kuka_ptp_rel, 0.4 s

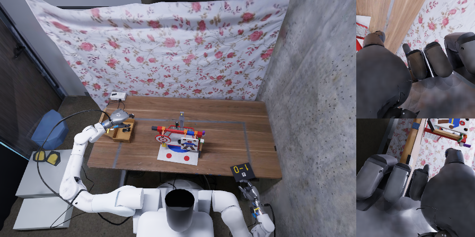R joints -94 -25 19 -54 59 52 68, 208 -420 55, 44 89 10, -82 36 44, 40, tips -43 -136 237, -42 -187 237, -13 -139 139, 5 -144 129, 24 -149 124. L joints 66 80 -15 -93 30 -43 2, 544 345 319, 40 -16 -90, 84 -34 43, 40, tips -59 143 226, -58 192 226, -25 148 130, -6 152 122, 13 163 111. Camera -184 -19 1426, 56 3 -82, 3 -100 -1

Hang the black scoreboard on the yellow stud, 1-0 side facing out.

R: PTP_REL {A1 -9.35, A2 8.27, A3 -5.22, A4 -14.67, A5 7.86, A6 -10.04, A7 -16.42}
R: GRIP(35.4)
R: SET_thumb({thumb_x 0.7, thumb_y -1.5, thumb_z -0.3})
L: GRIP(43.3)
